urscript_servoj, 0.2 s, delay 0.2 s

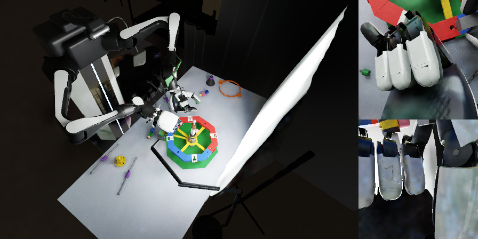R joints -17 -86 52 -87 -60 63, 407 111 136, -2 86 -51, -100 -2 0, 14, tips 39 88 66, 40 49 70, 23 74 8, 39 72 -5, 53 72 -17. L joints 16 -48 38 23 52 159, 434 251 167, 61 71 -34, 2 -45 -89, 39, tips 29 -105 73, 31 -41 75, 20 -74 9, 32 -73 -5, 47 -73 -20. Camera 792 -290 1024, -36 40 -84, 74 67 0
servoj([-0.2882, -1.5092, 0.9003, -1.5177, -1.0528, 1.0925]) # right
rq_move(219) # right
set_thumb([0.039, 0.088, 0.066]) # right
set_index([0.040, 0.049, 0.070]) # right
set_middle([0.023, 0.074, 0.008]) # right
set_ring([0.039, 0.072, -0.005]) # right
set_little([0.053, 0.072, -0.017]) # right
servoj([0.2879, -0.8366, 0.6620, 0.4084, 0.9159, 2.7755]) # left
rq_move(151) # left
set_thumb([0.029, -0.105, 0.073]) # left
set_index([0.031, -0.041, 0.075]) # left
set_middle([0.020, -0.074, 0.009]) # left
set_ring([0.032, -0.073, -0.005]) # left
set_little([0.047, -0.073, -0.020]) # left

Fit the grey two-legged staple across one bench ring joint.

servoj([-0.3059, -1.5312, 0.9170, -1.5361, -1.0608, 1.1166]) # right
rq_move(255) # right
rq_move(134) # left
set_thumb([0.030, -0.104, 0.073]) # left
